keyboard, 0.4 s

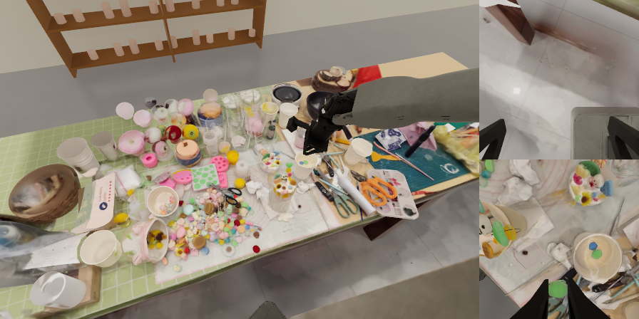R 242 623 507, -20 98 8, 32 -1 95, 16. L -341 840 -101, -28 90 32, 76 0 65, 89. Base. Head -40 54. Camera 861, 2 80 60, 100 -2 0

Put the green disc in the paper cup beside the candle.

R> d23 f35 w37 k1 q5 l5 x14 L> x1
